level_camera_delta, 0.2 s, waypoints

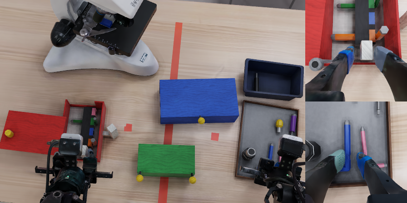R 283 873 169, 13 85 51, 97 0 -24, 19. L -165 856 194, 4 71 70, 100 1 -7, 27. Camera 890, 0 94 35, 100 0 0

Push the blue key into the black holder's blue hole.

R497501500500499501481 L500500500500500500476
